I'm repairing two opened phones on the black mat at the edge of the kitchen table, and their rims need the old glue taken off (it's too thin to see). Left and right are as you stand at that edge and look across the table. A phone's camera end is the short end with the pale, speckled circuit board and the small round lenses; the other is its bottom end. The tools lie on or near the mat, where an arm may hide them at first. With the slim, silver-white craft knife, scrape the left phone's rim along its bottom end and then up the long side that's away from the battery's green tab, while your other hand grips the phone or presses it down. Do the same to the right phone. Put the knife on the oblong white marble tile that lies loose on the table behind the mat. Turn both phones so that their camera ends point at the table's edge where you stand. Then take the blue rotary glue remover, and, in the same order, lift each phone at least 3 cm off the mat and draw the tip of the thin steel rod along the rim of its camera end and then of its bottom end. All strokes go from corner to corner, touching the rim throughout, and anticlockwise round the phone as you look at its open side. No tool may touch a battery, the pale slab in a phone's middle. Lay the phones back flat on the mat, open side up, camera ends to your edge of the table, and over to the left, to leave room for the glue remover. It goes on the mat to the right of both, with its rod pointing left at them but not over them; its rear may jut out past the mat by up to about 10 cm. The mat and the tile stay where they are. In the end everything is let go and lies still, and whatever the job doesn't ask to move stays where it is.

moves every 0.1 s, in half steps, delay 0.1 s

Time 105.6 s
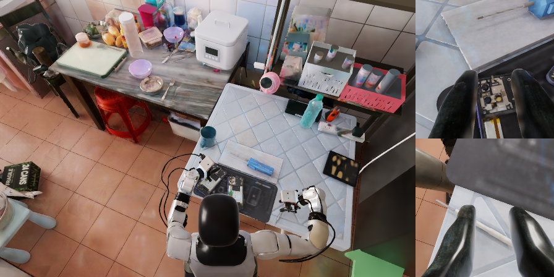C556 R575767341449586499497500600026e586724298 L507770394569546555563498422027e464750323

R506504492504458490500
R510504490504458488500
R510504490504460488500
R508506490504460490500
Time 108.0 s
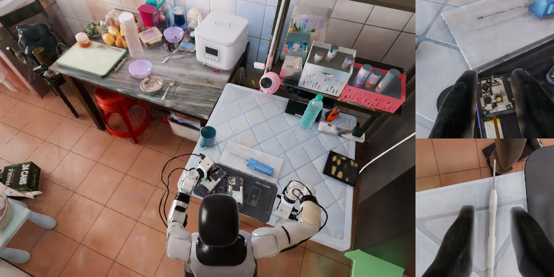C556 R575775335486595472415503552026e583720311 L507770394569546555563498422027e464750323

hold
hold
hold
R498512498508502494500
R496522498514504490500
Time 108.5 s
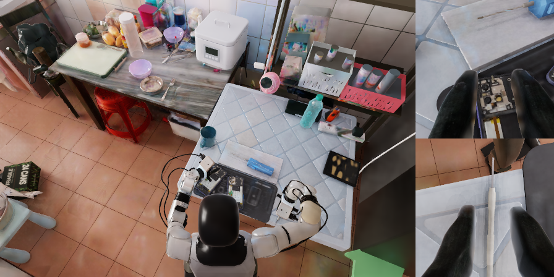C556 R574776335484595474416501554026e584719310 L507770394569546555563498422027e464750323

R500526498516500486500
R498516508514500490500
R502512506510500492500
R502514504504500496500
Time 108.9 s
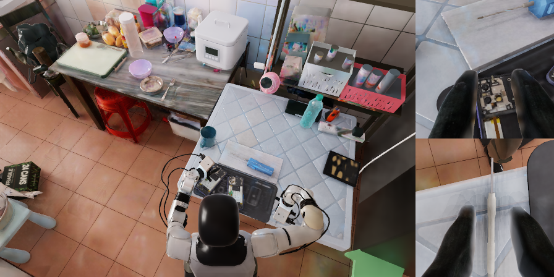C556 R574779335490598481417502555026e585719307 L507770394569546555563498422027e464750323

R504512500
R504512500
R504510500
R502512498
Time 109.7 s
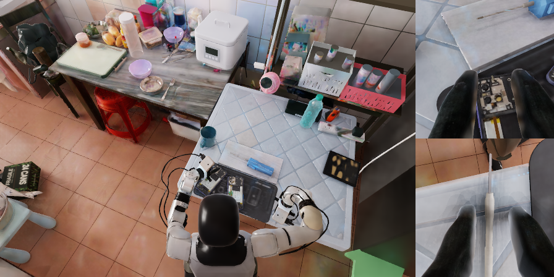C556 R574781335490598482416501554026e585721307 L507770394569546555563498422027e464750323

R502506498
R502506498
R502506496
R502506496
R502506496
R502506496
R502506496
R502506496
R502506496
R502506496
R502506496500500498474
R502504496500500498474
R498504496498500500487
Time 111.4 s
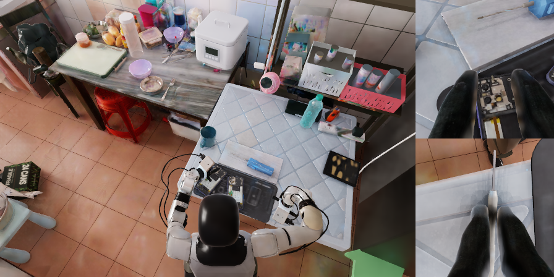C556 R574782335491598483416502554007e585720307 L507770394569546555563498422027e464750323

R498464498498508500494
R486468506498522500494
R478482512498534500494
R472492516498542500494
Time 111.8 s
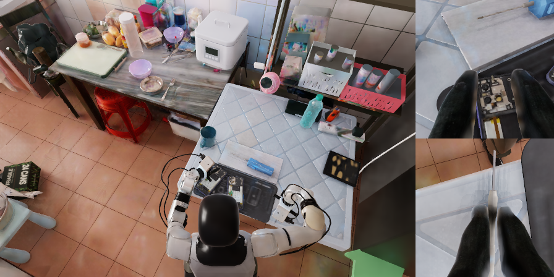C556 R573777336489598483423502564007e585717306 L507770394569546555563498422027e464750323

R476496516498544498494
R476498516498544498494
R476498516498544498494
R476496516498546498494
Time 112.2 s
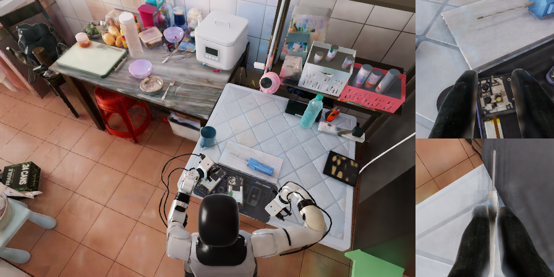C556 R569777339486598486442504582007e586717306 L507770394569546555563498422027e464750323

R476496518498546498494
R476496518498546498494
R476496520500546500494
R474496522500544500494
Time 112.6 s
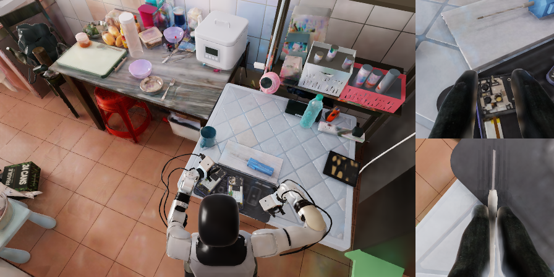C556 R566777342484598488467506594007e586717306 L507770394569546555563498422027e464750323

R474494522500544500494
R474494522500544498494
R474494520500546498494
R474496522502546498494
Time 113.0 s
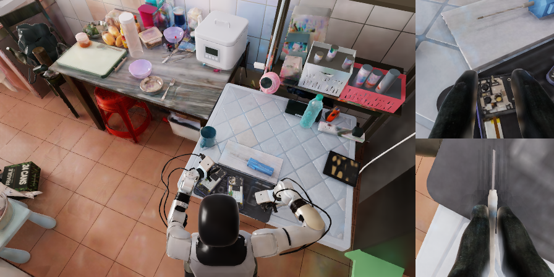C556 R562777345482598492494507600007e585719307 L507770394569546555563498422027e464750323

R476496522502544498494
R476494522502544498494
R478494522500544498494
R478496520500546498494
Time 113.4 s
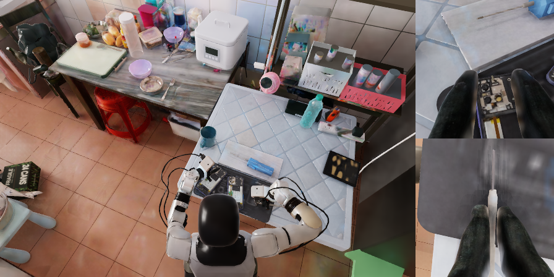C556 R557777348481598496521507598007e583721310 L507770394569546555563498422027e464750323

R478496520500544498494
R486496514502528498494
R494502510502516498494
R498508506502508498494
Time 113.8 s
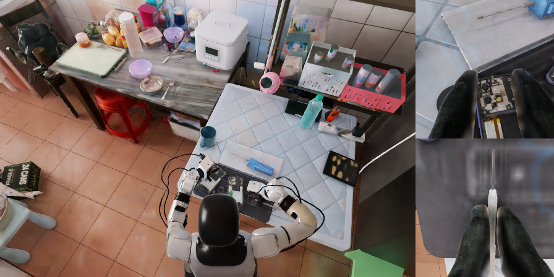C556 R555777350482598499540508591007e582724313 L507770394569546555563498422027e464750323

R494512506
R498512506502504500494
R500514504
R502514502
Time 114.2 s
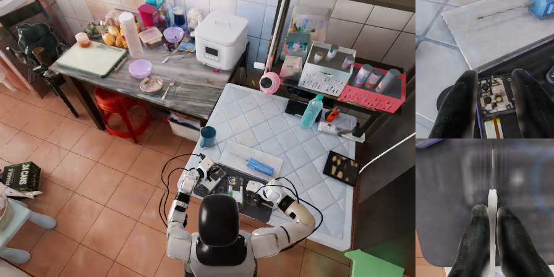C556 R554780351481598499543509590007e581726313 L507770394569546555563498422027e464750323

R500510502
R500506504
R500502504
R500502504
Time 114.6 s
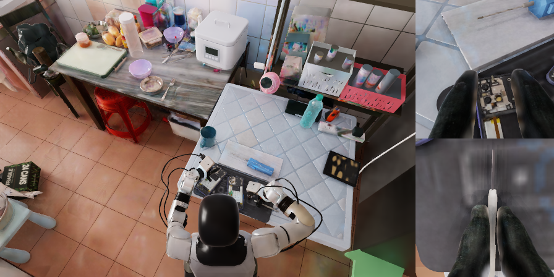C556 R554781350481598499543509590007e581727313 L507770394569546555563498422027e464750323

R498502504
R500502504
R500502504
R500502504
R500500504
R498502504
R500502504
R500502504
R498500504
R498500504
R500502504504498498516
R500502504504498498516
R500502506504498498512
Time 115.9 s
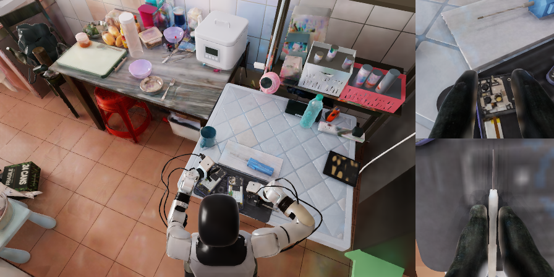C556 R553781349480598497542512590018e581727312 L507770394569546555563498422027e464750323

R504502512508500496500
R504502512508500496500
R502502512508500496500
R502498514514500510500
R502494514522502526500
R498492514526502536500
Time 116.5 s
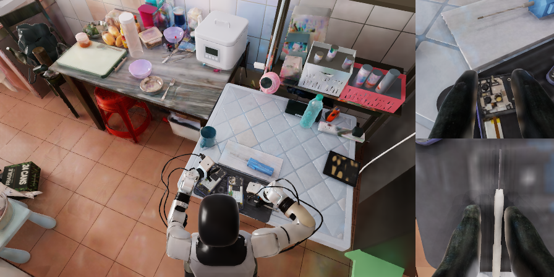C556 R554781349474596500541511591019e582727309 L507770394569546555563498422027e464750323

R496490514526504540500
R496490514526504540500
R494490516526504542500
R494490516526504542500
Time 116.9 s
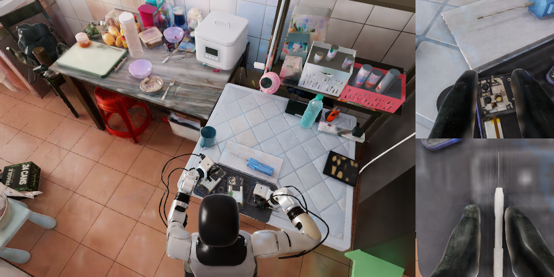C556 R554781349452587512541510591020e584729301 L507770394569546555563498422027e464750323

R494490516526504542500
R494490512526502542500
R496490508524502542500
R496492504522500542500
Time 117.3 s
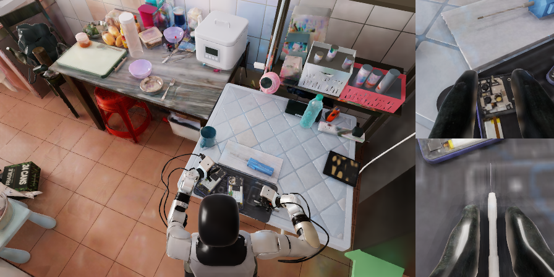C556 R553781350433570525542508591021e582734296 L507770394569546555563498422027e464750323

R498492502522500542500
R502498500516500526500
R504502500508500512500
hold
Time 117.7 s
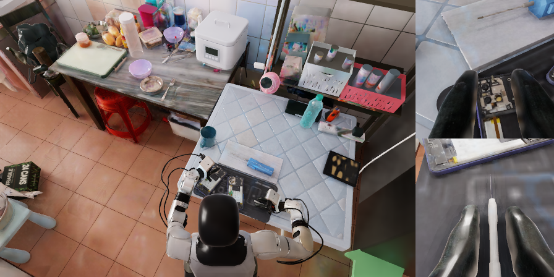C556 R553782351421554531540506591021e579739295 L507770394569546555563498422027e464750323

hold
hold
hold
R500502498498502500479
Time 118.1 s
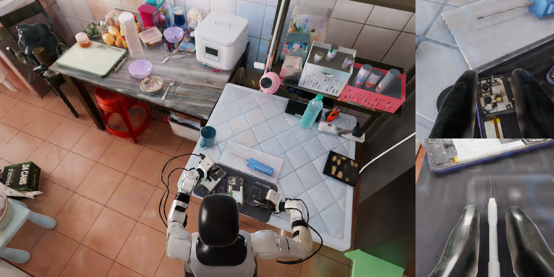C556 R553782351421553531540506592021e579740296 L507770394569546555563498422027e464750323

R500502498498502500479
R498502494498498500491
R498502494498498500494
R498484494498498500494
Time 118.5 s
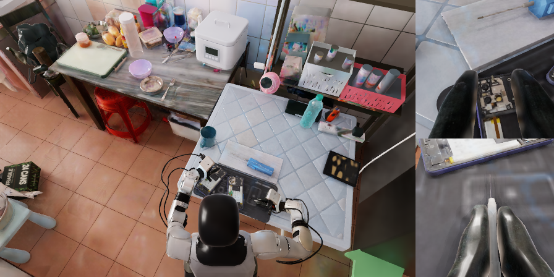C556 R553782351422553533542506591007e580739295 L507770394569546555563498422027e464750323

R498466496498498500494
R498450502
R496440514508500504493
R496456516508502504494
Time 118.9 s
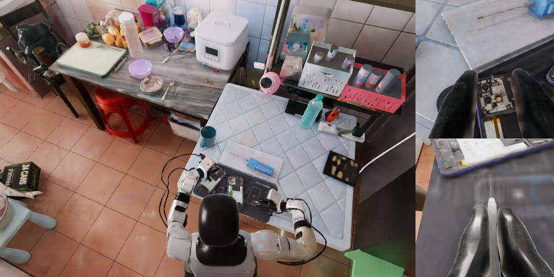C556 R554777349422555529540509591007e581736294 L507770394569546555563498422027e464750323

R496474514508502502494
R498484514506502502494
R500488512506502500494
R500488512506502500494
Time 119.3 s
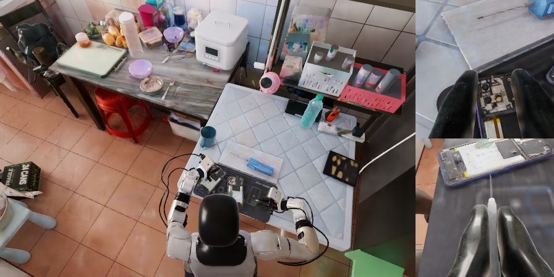C556 R553775349421555529540509591007e582735293 L507770394569546555563498422027e464750323

R500488512506502500494
R500490510
R500494506
R500496504
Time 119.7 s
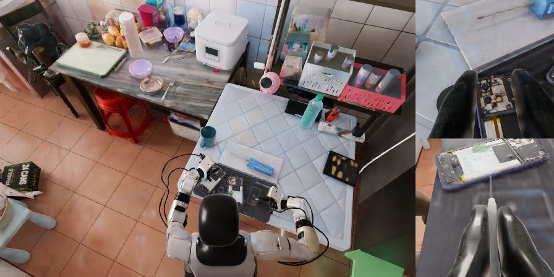C556 R553773350422554531541507591007e583734293 L507770394569546555563498422027e464750323

hold
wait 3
R484478490494506494494
R468456480488510488494
R454444472482512486493
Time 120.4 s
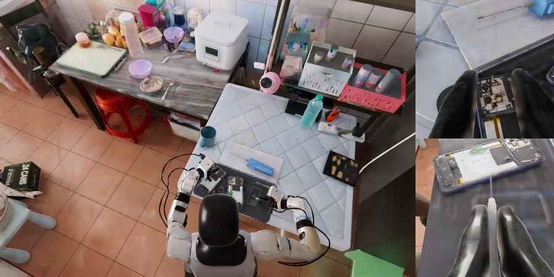C556 R552770349425559532544508589007e584730292 L507770394569546555563498422027e464750323

R438446478482516490493
R432452480482518492493
R430458480482518492493
R428474484482518496493
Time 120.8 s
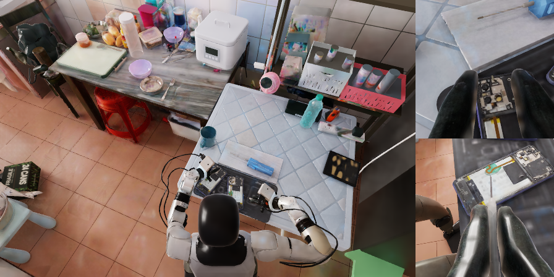C556 R542760346433566533554512584007e587721291 L507770394569546555563498422027e464750323

R422490490482520498493
R424502492482518502493
R426520490480514500493
R428530496482512498493
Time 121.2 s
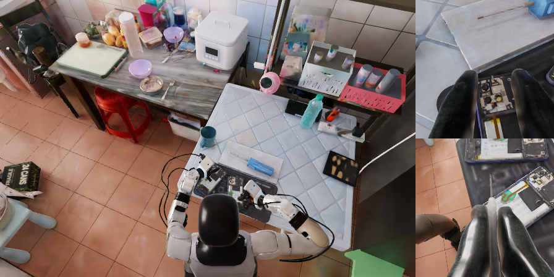C556 R528757347436567537562517577007e585724300 L507770394569546555563498422027e464750323

R428532500484508498493
R432536504488504494493
R436536516492502488493e440552570
R436534520494500486493e434544568
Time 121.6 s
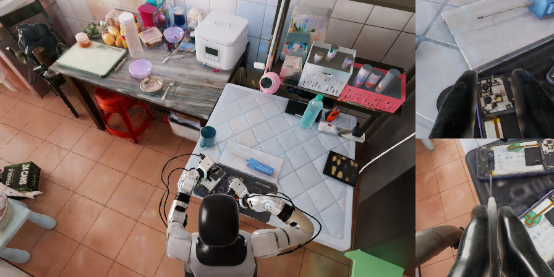C556 R513759350437569537564519575007e578732312 L507770394569546555563498422027e464750323

R440534526496498482493
R440534532500496480493
R440532532500494480493
R444530536504492476493
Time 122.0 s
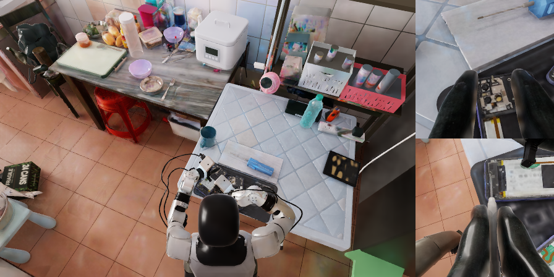C556 R500762355441574534562514577007e565736324 L507770394569546555563498422027e464750323

R450526540506492476493
R456524536506492476493
R466522530506492480493
R480516518504494488493
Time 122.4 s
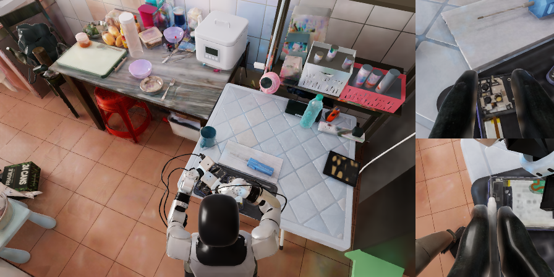C556 R492765361449579533559504581007e555735332 L507770394569546555563498422027e464750323

R492518512502498492493 L500512498
R494516506 L500520498
R492514504 L500526496498500498500
R490510504 L502524496
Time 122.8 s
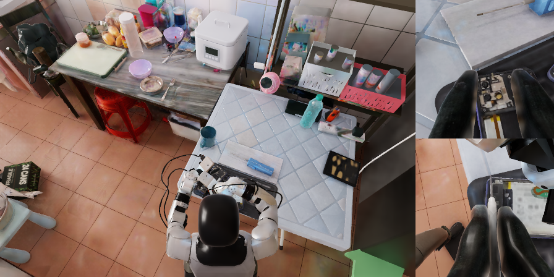C556 R491768362452581533559503581007e552734333 L507773394570546555563498422027e464750323

R490512502 L502522496
R492512502 L502520496
R492510502 L502520496
R492510502504498498493 L502518496498502498500
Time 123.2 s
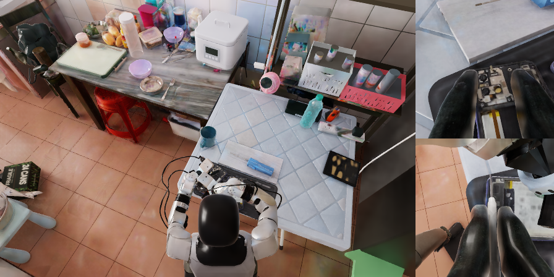C556 R491770362452581533559503581007e551735333 L507776394570546555563497422027e464751322

R492506502 L504512496
R492502502 L504508496
R494500502 L504502498
R494498502 L504502498
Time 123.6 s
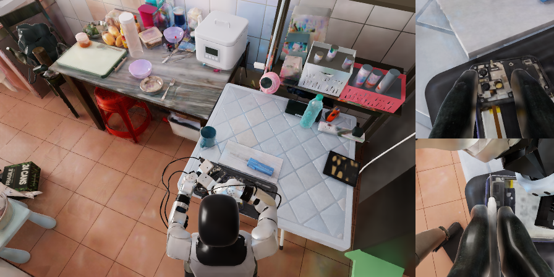C556 R491771362452582533559502581007e551735333 L506777394570546555563497422027e464751322

R492498502 L504502498
R494498502 L504500498
R494498502
R496498502
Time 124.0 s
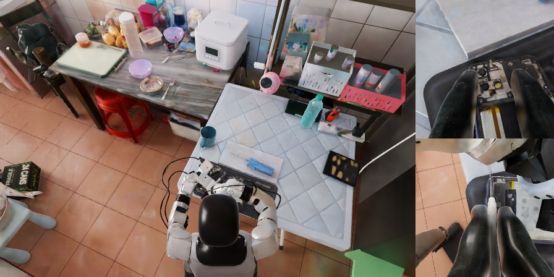C556 R490771362452581533559501581007e551735333 L506777393570546555563496422027e465751322

hold
hold
hold
R502502500 L500508500
R502504500 L500514500
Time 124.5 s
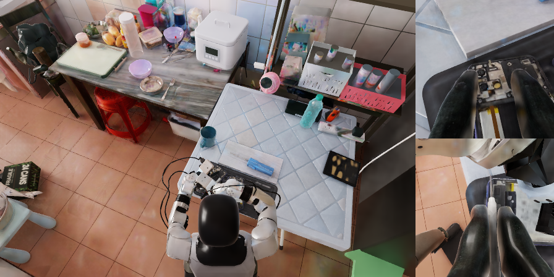C556 R490771362452581534558501581007e550735333 L507778393570545554563496422027e465751322

R504506500 L500520498
R506510500 L500520500
R508512500 L500520500
R508510498 L498522500
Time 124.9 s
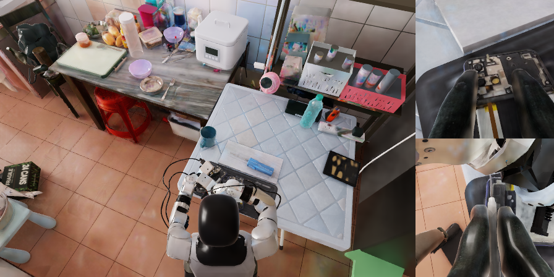C556 R490772362452581534558501581007e551735332 L507780393571544554562496422027e465751322

R506510500 L496520498
R502512498 L494520496494498504500
R500508498 L492520494494498504500
R502506498 L494522494494498504500
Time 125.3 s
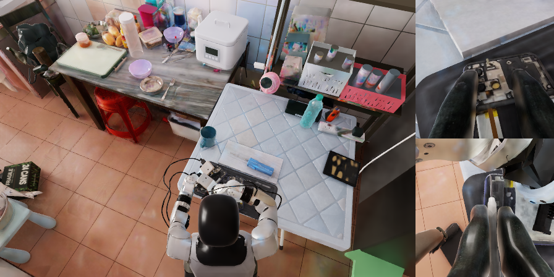C556 R491774362452581534558500581007e551736332 L508780394572542555561497421027e466751323

R504504496 L494520494494498504500
R504504494 L492520494492498504500
R506504490 L494520494492498504500
R506502488 L494518494494498504500
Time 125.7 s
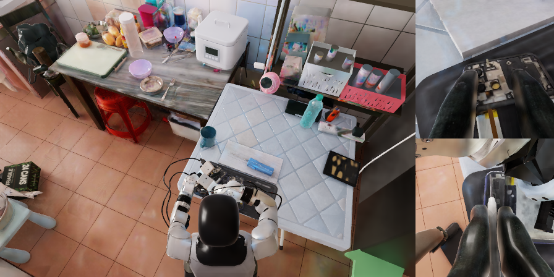C556 R491774362452581534558501581007e552736331 L508780394572542555561498421027e466751323

R512500484 L494518494494498504500
R514500482 L494518496494498504500
R516500480 L494516496494498504500
R516500480 L494518496494498504500
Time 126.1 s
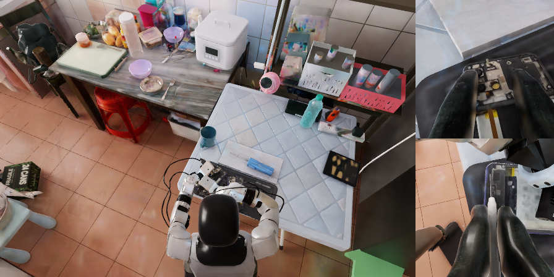C556 R493774360452581535559500581007e554737330 L508780394572543555561498421027e466751323

R518500480 L492516494494498502500
R518500480 L492516496494498502500
R518500480 L494516494494498502500
R516500480 L492518494494498504500
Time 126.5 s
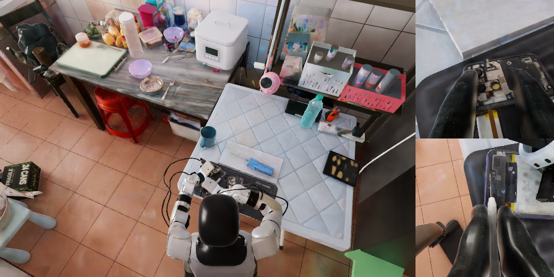C556 R497774357452581535559500581007e558738328 L508780394572543554561497421027e466751323

R516500478 L494516494496498504500
R518500478 L494516494496498502500
R518500480 L492516496
R518502480 L492516496496498502500
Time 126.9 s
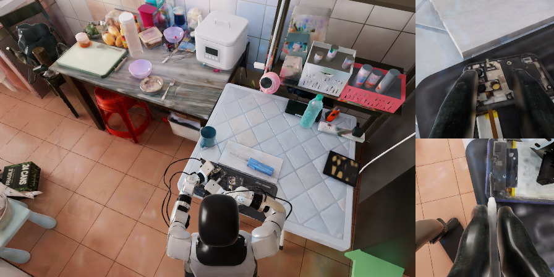C556 R500774355452581535559500581007e561738326 L508780394572543555561498421027e466751323

R518502484 L494516494494498502500
R516500486 L494516494494498502500
R512500490 L494516494494498502500
R510502492 L494516494494498504500
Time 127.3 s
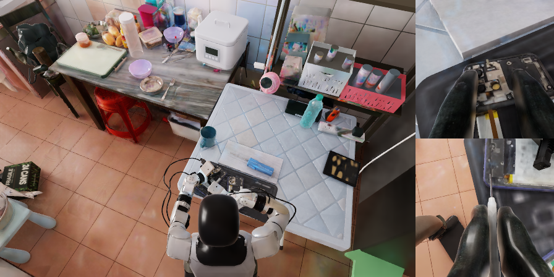C556 R503774353453581535559499581007e563738325 L508780394572542555561498421027e466751323

R508502496 L494516494494498504500
R508502500 L494516494494498502500
R508502502 L492516496
R510502506 L494516496
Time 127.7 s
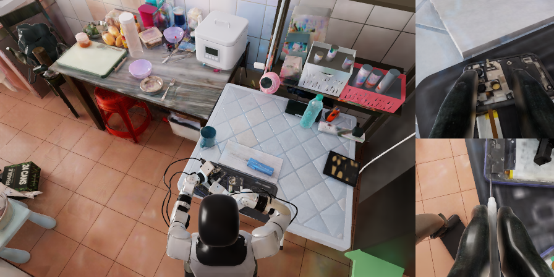C556 R503774353452581534558501582007e565738324 L508780394572543555561498421027e466751323

R512502508 L494516494
R514502510 L494516494494498502500
R516502514 L494516494494498502500
R518502514 L494516494494498504500
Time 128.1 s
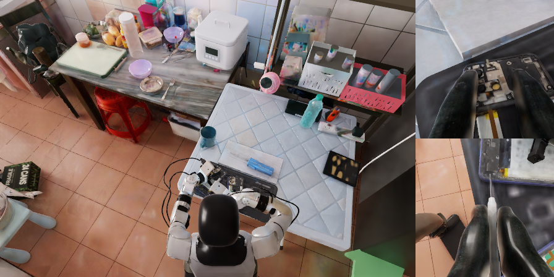C556 R505774354451581533558501582007e566737324 L508780394572543555561498421027e466751323

R520502518 L494516494494498502500
R520502520 L494516494494498502500
R520502522 L494516494
R520502522 L494516494
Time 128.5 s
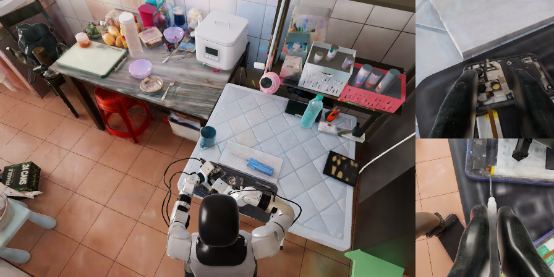C556 R508775357452581533558501582007e567735324 L508780394572543555561498421027e466751323

R522504522 L494516494
R522504522 L494516494496498502500
R520504520 L494516494
R520502520 L494516494496498502500
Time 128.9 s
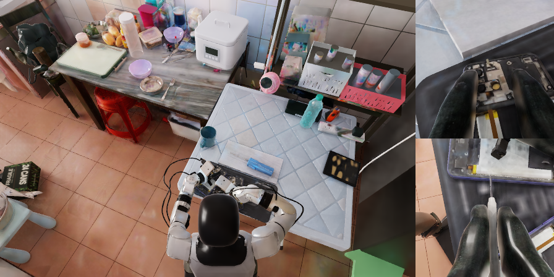C556 R511775361451581533558501582007e569733324 L508780394572543555561498421027e466751323

R522502520 L494516494494498502500
R522504522 L494516494494498502500
R520504522 L494516494494498502500
R522502522 L494516494494498502500
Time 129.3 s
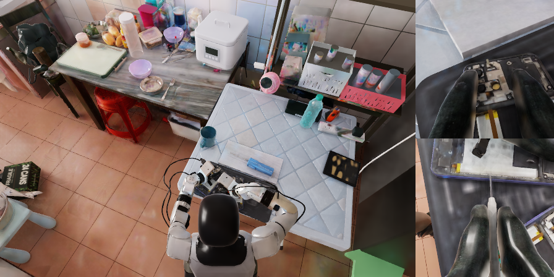C556 R513775364451581533558501582007e569732325 L508780394572543555561498421027e466751323

R524502522 L494516494494498502500
R524504522 L494516494494498502500
R522504522 L494516494494498502500
R524504524 L494516494494498504500
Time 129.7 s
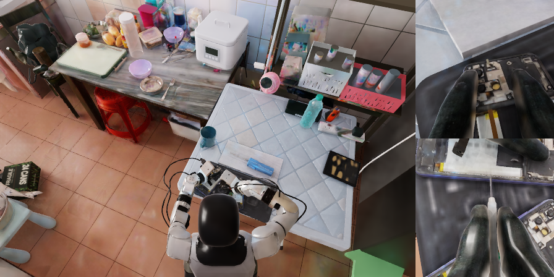C556 R516775368451581533558502582007e570730325 L508780394572543555561498421027e466751323

R524502522 L494516494494498502500
R526502522 L494516494494498502500
R524502522 L494516494
R524504524 L494516494
